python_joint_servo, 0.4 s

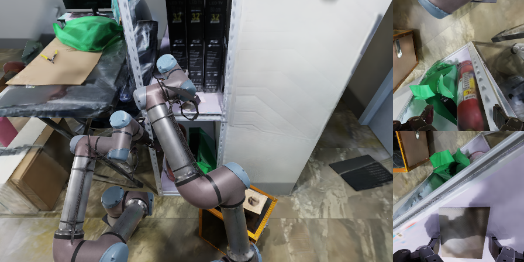R joints -24 -114 -29 -116 65 66, 487 166 764, 47 -3 -88, 4 100 -1, 74. L joints -60 -35 -115 -97 77 28, 258 239 600, 44 0 -90, 0 100 0, 87. Camera -258 -392 1472, 59 41 -70, 58 -82 0
right.servo_j([-0.419, -1.994, -0.507, -2.020, 1.127, 1.157])
right.gripper.move(0.074)
left.servo_j([-1.044, -0.615, -2.009, -1.689, 1.353, 0.492])
left.gripper.move(0.087)

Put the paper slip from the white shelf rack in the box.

right.servo_j([-0.419, -1.990, -0.508, -2.020, 1.128, 1.158])
left.gripper.move(0.088)
